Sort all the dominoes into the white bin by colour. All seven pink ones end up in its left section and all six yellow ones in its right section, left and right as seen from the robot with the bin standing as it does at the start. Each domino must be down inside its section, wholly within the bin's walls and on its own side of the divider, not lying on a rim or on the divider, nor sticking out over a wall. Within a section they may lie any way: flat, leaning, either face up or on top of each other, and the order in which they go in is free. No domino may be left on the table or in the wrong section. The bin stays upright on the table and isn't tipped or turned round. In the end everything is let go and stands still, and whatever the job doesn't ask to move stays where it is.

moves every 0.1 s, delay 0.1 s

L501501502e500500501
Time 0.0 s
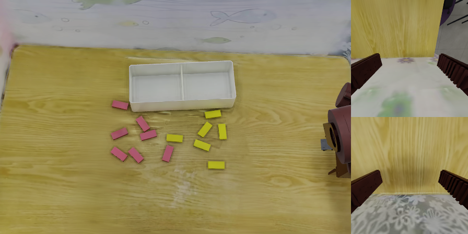C570 R600767319499600500505500600092e572609288 L394719303502600498494498400092e432591242

R502499501 L505503506501497499500e500500503
R502499501 L511506513503494498500e500500504
L516509520505491497500e500501507
L521510526506488495500e499501510
L525511531507485494500e499501512
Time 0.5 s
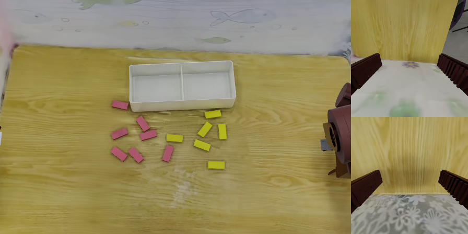C570 R600767319499600500505500600092e572609289 L401721313507600506509506401092e432591245

L530513536508482492500e499502514
L533513540508479491500e499503517
L535513542508476489500e499503519
L537513544508473487500e498504520
L538512545507470485500e498505522
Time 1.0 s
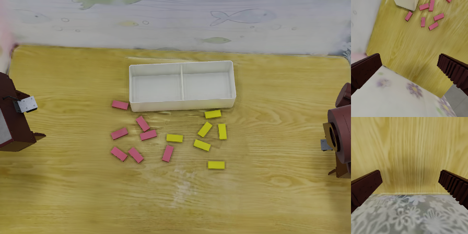C570 R600767319499600500505500600092e572609289 L420727336519594528553515416092e431593254

L537512543505468484500e498506523
L535513540503466482500e497507524
L532513538502463481500e497507525
L528514534501461480500e497508525
L525517528499460479500e497509525
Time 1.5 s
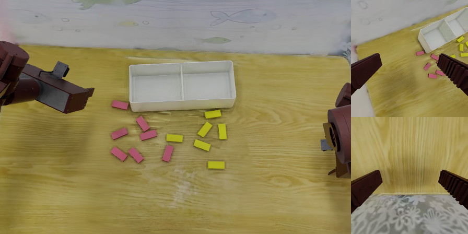C570 R600767319499600500505500600092e572609289 L439733358524583550595491470092e430597267

L521520522496459478500e497511526
L517522515495458479500e497511525
L514526507493457479500e497512524
L513529499491457479500e497513524
L512531491490457480500e497513524
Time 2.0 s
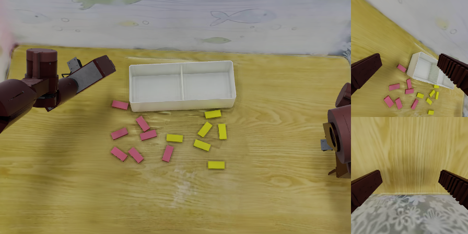C570 R600767319499600500505500600092e572609289 L448745366512582556573454550092e429602280

L512532483488458482500e497514523
L512533476486457483500e494514523
L514532469486459485500e495514522
L515530465486462487500e496514520
L517527462485465489500e497514518
